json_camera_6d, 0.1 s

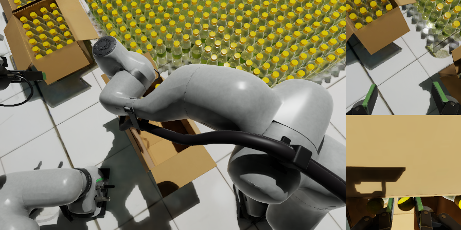R -165 -86 810, 4 28 96, 87 -48 10, 37. L -467 -127 607, 3 -21 98, 100 -1 -4, 91. Camera 929, -4 -28 -96
{"right": {"position": [-0.165, -0.086, 0.810], "rotation": [-0.490, -0.831, 0.265, 0.871, -0.480, 0.103], "gripper": 0.037}, "left": {"position": [-0.467, -0.127, 0.607], "rotation": [-0.019, -0.977, -0.213, 0.999, -0.012, -0.035], "gripper": 0.091}}

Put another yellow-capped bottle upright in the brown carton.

{"right": {"position": [-0.154, -0.099, 0.761], "rotation": [-0.490, -0.831, 0.265, 0.871, -0.481, 0.103], "gripper": 0.060}, "left": {"position": [-0.467, -0.127, 0.607], "rotation": [-0.019, -0.977, -0.213, 0.999, -0.011, -0.035], "gripper": 0.091}}
